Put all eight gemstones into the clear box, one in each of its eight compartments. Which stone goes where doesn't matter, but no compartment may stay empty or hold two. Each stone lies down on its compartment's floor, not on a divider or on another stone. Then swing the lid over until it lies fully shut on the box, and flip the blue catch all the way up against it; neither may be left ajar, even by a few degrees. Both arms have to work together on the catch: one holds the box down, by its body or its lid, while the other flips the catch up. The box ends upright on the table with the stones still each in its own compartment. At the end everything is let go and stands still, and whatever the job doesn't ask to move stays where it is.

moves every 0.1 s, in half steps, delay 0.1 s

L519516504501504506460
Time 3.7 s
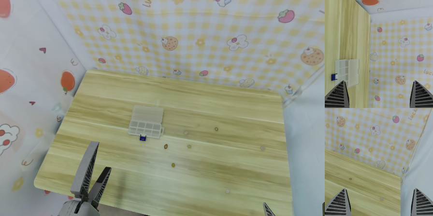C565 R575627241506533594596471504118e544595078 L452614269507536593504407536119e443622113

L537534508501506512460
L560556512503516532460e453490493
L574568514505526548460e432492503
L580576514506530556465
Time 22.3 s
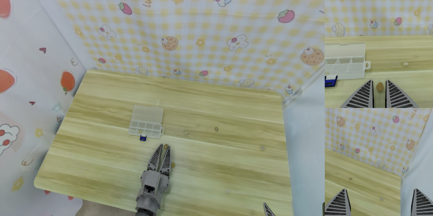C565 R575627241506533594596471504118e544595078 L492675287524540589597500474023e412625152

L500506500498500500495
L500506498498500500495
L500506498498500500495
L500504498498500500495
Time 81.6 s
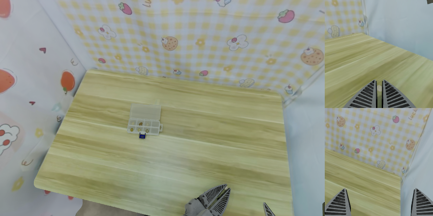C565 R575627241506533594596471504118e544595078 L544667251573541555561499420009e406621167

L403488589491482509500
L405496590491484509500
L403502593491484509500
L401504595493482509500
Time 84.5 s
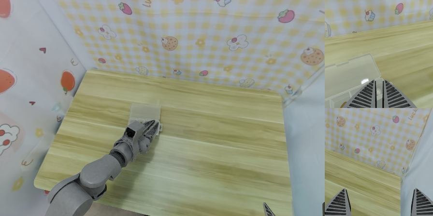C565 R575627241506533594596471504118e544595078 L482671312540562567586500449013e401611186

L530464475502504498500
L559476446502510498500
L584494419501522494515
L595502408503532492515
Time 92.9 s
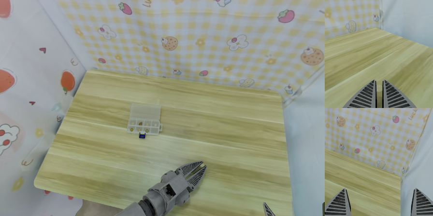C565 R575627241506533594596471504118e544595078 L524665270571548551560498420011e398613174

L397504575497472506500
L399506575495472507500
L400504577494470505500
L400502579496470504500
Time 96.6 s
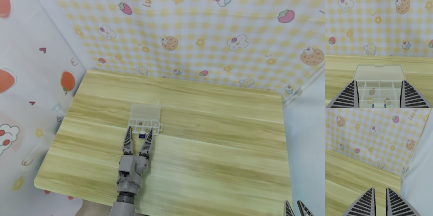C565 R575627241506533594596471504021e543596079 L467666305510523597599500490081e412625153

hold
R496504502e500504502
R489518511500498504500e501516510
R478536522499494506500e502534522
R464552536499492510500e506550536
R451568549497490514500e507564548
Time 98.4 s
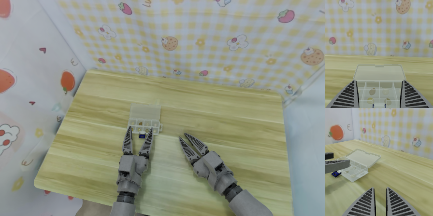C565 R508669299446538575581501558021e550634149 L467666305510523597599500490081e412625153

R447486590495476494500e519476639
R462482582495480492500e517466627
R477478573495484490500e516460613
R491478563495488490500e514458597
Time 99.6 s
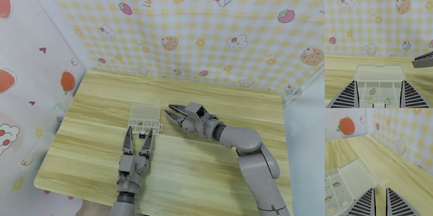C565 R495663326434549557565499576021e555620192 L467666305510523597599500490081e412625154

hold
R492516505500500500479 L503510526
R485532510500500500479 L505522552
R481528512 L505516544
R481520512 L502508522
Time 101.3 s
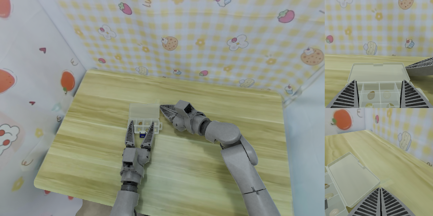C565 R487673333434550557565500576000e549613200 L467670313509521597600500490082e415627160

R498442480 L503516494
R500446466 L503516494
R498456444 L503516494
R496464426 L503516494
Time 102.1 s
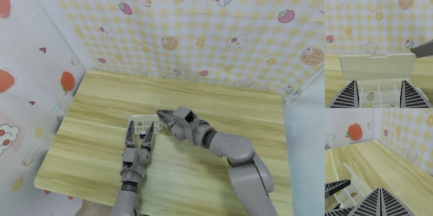C565 R486656318434549557565499576000e552623187 L467670313509521597600500491082e415627160

R499508492 L503516494
R499506528 L503516494
R477496553500492500500 L503516494
R456488561502488500500 L503516494
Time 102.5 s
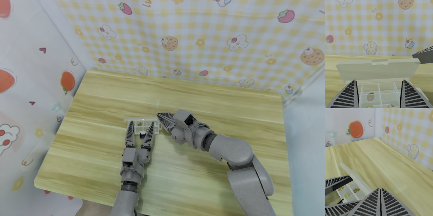C565 R484658319433550555564500577000e551622188 L467670313509521597600500491082e415627160

R441484530502486500500 L503516494
R431484495502484502500 L503516494
R449490473502488502500 L503510494
R468494463502494500500 L503506494
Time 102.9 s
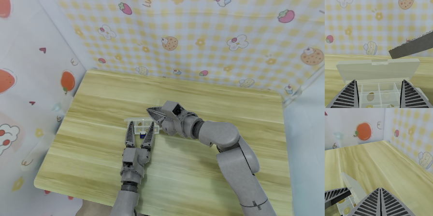C565 R474657321429550549557499582000e549617195 L467670313509521597600500490082e415627160

R484504465 L501494494
R497518472 L500480496
R501524474 L494480460500500500460
R501526472 L490486425500500500460
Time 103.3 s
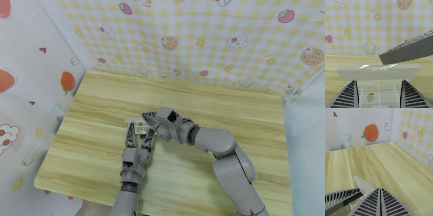C565 R470657315428549548555499584000e549620191 L468668311510523597599500490072e414627158

R501530472 L488508409498500500474
R501534474 L489518411
R500532480 L492526441
R500526484 L495530472
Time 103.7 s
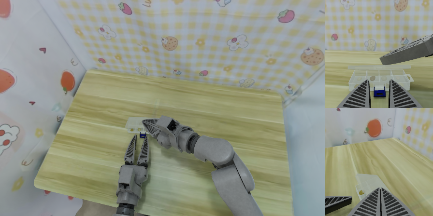C565 R470662310428550548555500584000e549623186 L467670295510523597599500490036e410624147

R501522490 L497524490
R501520494 L500514496
R502518498 L502508500
R502516498 L502504500
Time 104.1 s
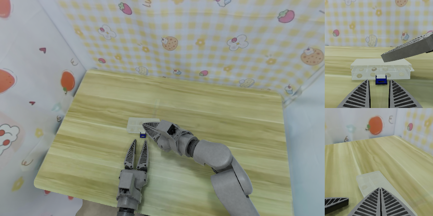C565 R470666308428550548555499584000e549624184 L466674293509524597600500490036e411624145

R502512498 L502500502
R502510498 L502500502
R504510498 L502502500
R504512498
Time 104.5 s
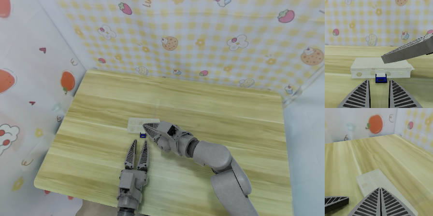C565 R470667308428550548555499584000e549625184 L466675293509523597600500490036e411624145

R504514496 L502502500
R506516495 L502504500
R506514495 L502504500
R506514495 L502504500
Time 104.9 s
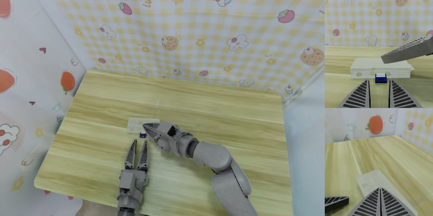C565 R470667308427549548555498584000e549625184 L466675293509523597600500490036e411624146

R506514495 L502504498
R506514495 L502504498
R506514495 L502504498
R506514495 L502504498
R506514495 L502504498
R506514495 L502504498
R506514495 L507502509500498500500
R506514495 L510502521500494500500
R506514495 L508504519
R506514495 L504504516
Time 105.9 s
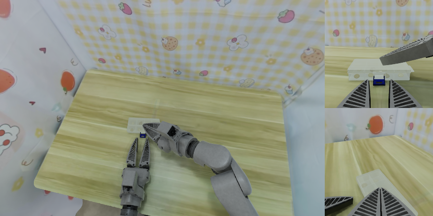C565 R470667308427549548555498584000e549625184 L467675295507523597600500492036e413625147

R506514495 L500506516
R506514495 L499506512
R506514495 L500500500
R506514495 L500500500
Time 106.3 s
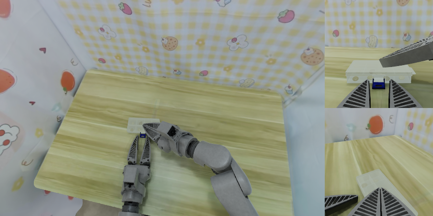C565 R470667308427549548555498584000e549625184 L467675297507522597600500493036e414626149

R506514495
R506514495
R506514495
R506514495 L494500505
R506514495 L493500511
R506514495 L493500509500500500494
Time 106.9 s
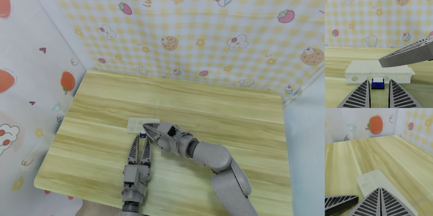C565 R470667308427549548555498584000e549625184 L468675298507523597600500493036e414626149

R506514495 L494500505500500500494
R506514495 L496500502500498500488
R506514495 L494500501500498500488
R506514495 L496500500500500500490
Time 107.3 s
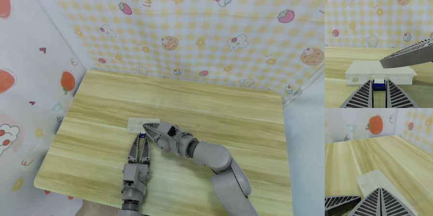C565 R470667308427549548555498584000e549625184 L467675299507523597600500493024e414626150

R506514495 L498500500500500500492
R506514495 L498500500500500500494
R506514495 L498500500500500500494
R506514495 L498498500490500501504
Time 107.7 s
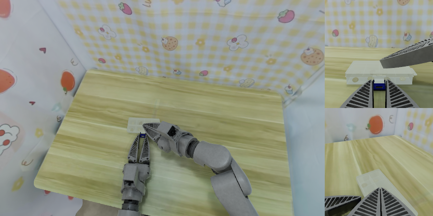C565 R470667308427549548555498584000e549625184 L467675299507523597600500493023e414626150

R506514495 L498494498480500500500
R506514495 L498492498476500503500
R506514495 L500488498476500503500
R508514497 L500486500476500503500
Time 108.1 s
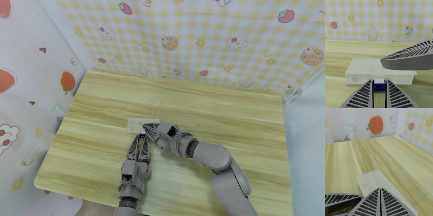C565 R470667308427549548554499584000e549625183 L467674298507536593600499493023e412625151

R508514499 L502484502476500503500
R510514499 L502484504478500502500
R510514499 L503482508478500502500
R510516501 L503482510480500502500
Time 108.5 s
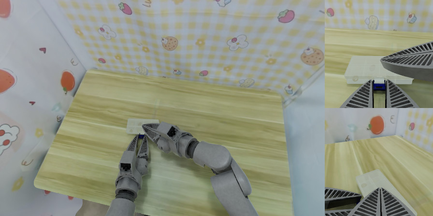C565 R469667308427549548554499584000e549625183 L466674298506553585600499493023e413626157

R510514501 L503480510480500502500
R510516499 L503482510490500501514
R510516499 L505486508500500500512
R510516497 L503490506502500498508
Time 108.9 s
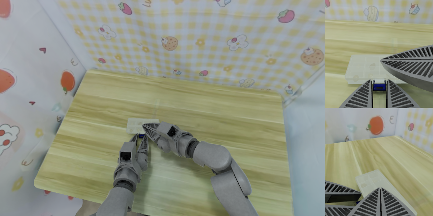C565 R470667308427549548555498584000e549625183 L466672298505562578600500493030e418628165

R508514497 L502492504
R508514497 L502492504
R508514497 L502492504
R508514497 L501496494518500498500
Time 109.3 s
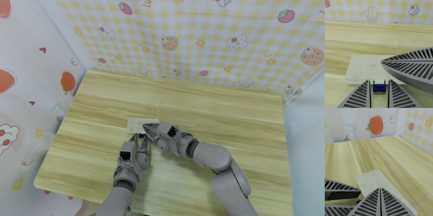C565 R470667308427549548555498584000e549625183 L467672298505562578600500493034e417628163

R508514497 L500502484534500498500
R508514497 L499520472538502498500
R508514497 L495530472534500498500
R508514497 L496526478518500498500
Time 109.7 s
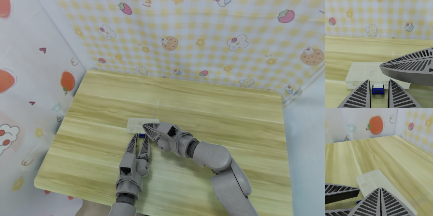C565 R470667308427549548555498584000e549625183 L467671297506539592600500493034e412625152

R508514497 L499522486520500498494
R508514497 L497518494532500499494
R508514497 L499524494520500498488
R508514497 L496518502506500499488
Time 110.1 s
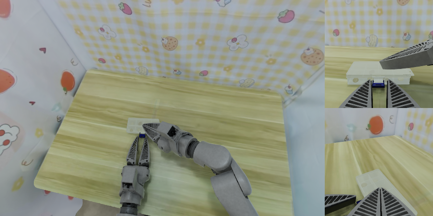C565 R470667308427549548555498584000e549625183 L467674296507524597600500493025e413625148

R508514497 L501506510500500500488
R508514497 L503502510500500500492
R506514495 L501496508500500500493
R506514495 L496492504500500500495
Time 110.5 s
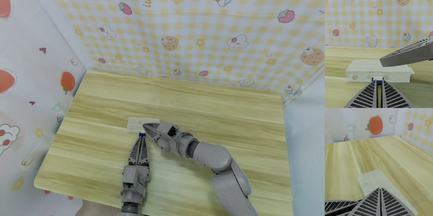C565 R470667308427549549555498584000e549625183 L467675297507523597600500492004e414626149

R506514495 L494490505
R506514495 L496492502
R506514495 L496490504
R506514495 L494492505
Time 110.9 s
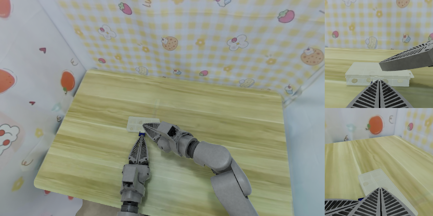C565 R470667308427549549555498584000e549625183 L467672298508523597600499492000e413626149

R506514495 L494494505
R506514495 L497496506
R506514495 L497498506
R506514495 L497500506
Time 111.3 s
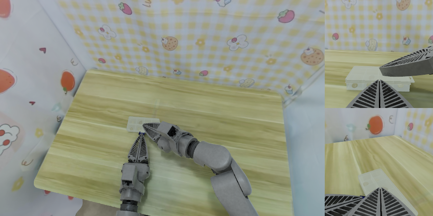C565 R470667308427549549555498584000e549625183 L467670299508522597600499492000e413626149

R506514495 L497502506
R506514495 L497504508
R506514495 L497504506
R506514495 L496506504
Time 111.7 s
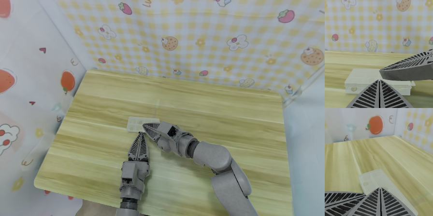C565 R470667308427549549555498584000e549625183 L467670300508522597600500492000e413626151

R506514495 L496508502
R506514495 L496508502
R506514495 L496506500
R505514493 L496506500
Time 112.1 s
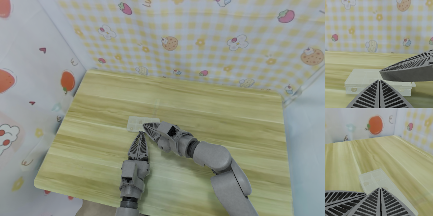C565 R470667308427549549555498584000e549625183 L467670301508522597600500492000e413626151

R505514493 L496508500
R506514495 L496508498
R506514495 L496508498
R505514493 L496508498
R505510493 L497504490
R506504495 L496502480
R506490495 L494498464
R506474497 L493492452
R523444488500500500540 L492482443498500502540
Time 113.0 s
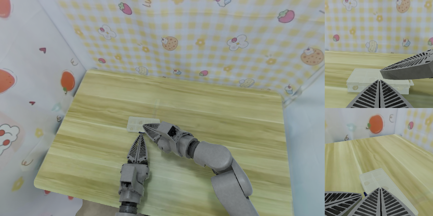C565 R470666307428550548555499584000e550625183 L467668297507522597600499493000e412625147

R542424479500500500540 L493476436498500502540
R556428476500502500538 L494480442496500502536
R556438474500502500516 L495484450496500502515
R537468484500502500507 L497494470498500500507
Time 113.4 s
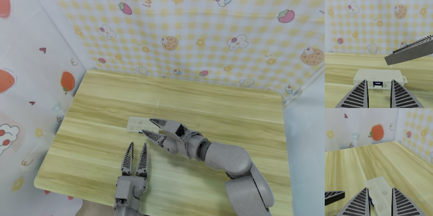C565 R477652303427550547554500584045e554626182 L466662286507522597600499493046e408621139

R518492496 L497506486
R508502501 L496506496
R506500503 L498504498
R506500503 L498504498
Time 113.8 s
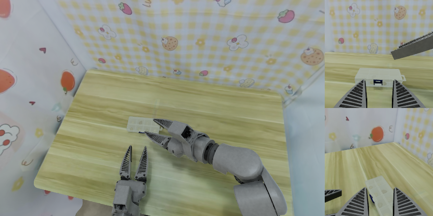C565 R479649301427550547554500584048e556627181 L466661284507523597600499493050e407619137

R506500503 L498504498
R504502502 L498504498
hold
hold
hold
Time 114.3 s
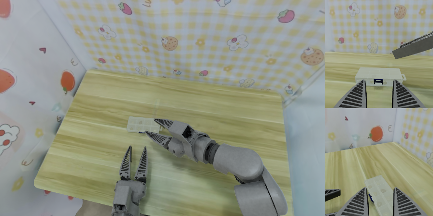C565 R480649301427550547555500584048e556627181 L466662283507523597600499493050e407619137

hold
hold
hold
hold
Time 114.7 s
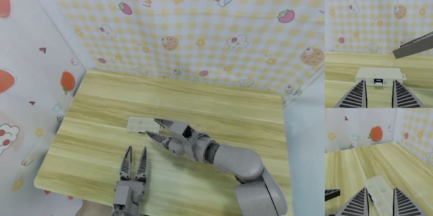C565 R480649301427550548555500584048e556627181 L466662283507523597600499493050e407619137

hold
hold
hold
hold
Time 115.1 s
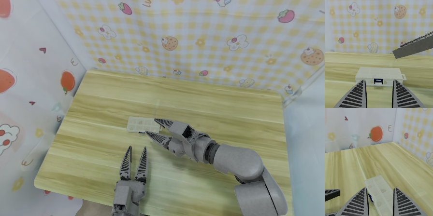C565 R480649301427550548555500584048e556627181 L466662283507523597600499493050e407619137

hold
hold
hold
hold
